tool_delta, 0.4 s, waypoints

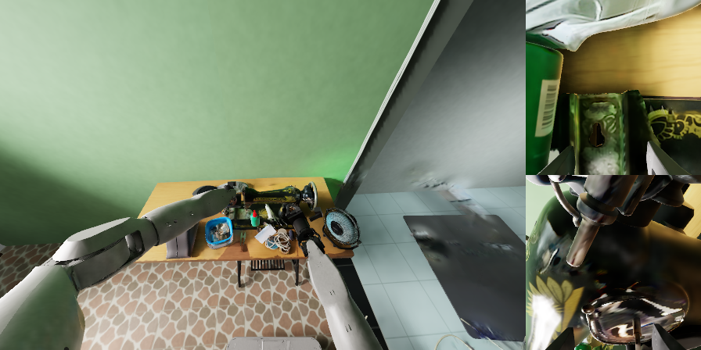R 135 652 440, -20 25 95, 45 89 -14, 45. L -161 770 550, -2 91 41, 100 0 4, 43. Base. Camera 788, 0 70 71, 100 0 0

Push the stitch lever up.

R502495499501500500501 L500499500500500500501
